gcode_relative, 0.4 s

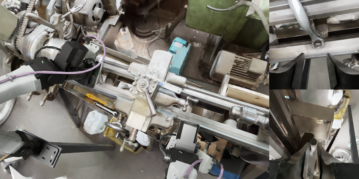R 240 -234 -23, 21 -3 -98, -97 11 -22, 16. L 349 150 59, 45 -6 -89, -15 -99 -1, 46. Camera 206 -220 748, 21 26 -94, 37 -92 -17

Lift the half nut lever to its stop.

T1 G91 G1 X3.0 Y5.2 Z3.0 A-0.9 B-0.8 C0.8 S29.6
T2 G91 G1 X29.2 Y-3.5 Z-4.1 A-1.0 B0.7 C17.5 S45.7
